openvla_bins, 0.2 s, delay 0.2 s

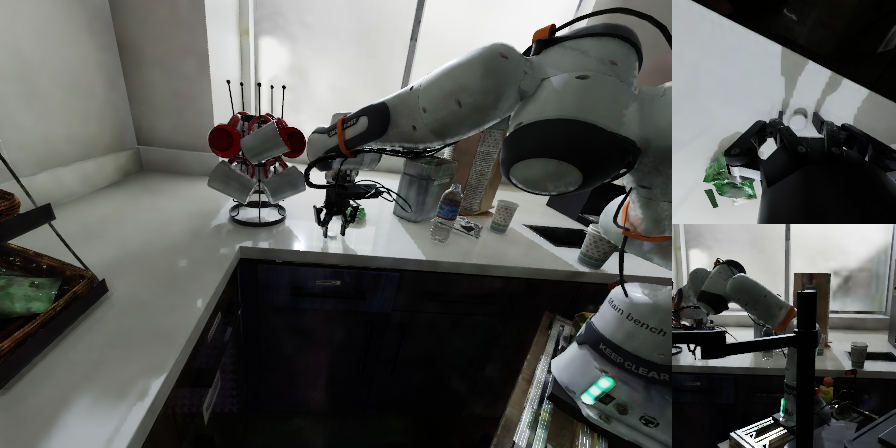R -6 30 828, -10 91 40, -92 8 -39, 56. Camera 392, 11 -90 -42

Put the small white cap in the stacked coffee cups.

128 127 128 128 128 129 57
